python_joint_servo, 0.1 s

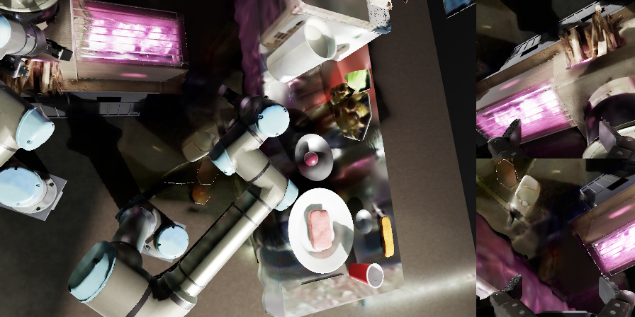R joints 72 -113 95 -99 -79 -10, 451 -202 499, 49 6 -87, 6 99 10, 88. L joints 73 -128 113 -104 -82 -15, 369 320 419, 49 1 -87, -2 100 0, 87. Camera 0 8 1276, 33 -32 -89, 32 -85 42
right.servo_j([1.252, -1.977, 1.650, -1.733, -1.371, -0.169])
right.gripper.move(0.088)
left.servo_j([1.282, -2.228, 1.968, -1.817, -1.429, -0.263])
left.gripper.move(0.087)

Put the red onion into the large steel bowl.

finish()
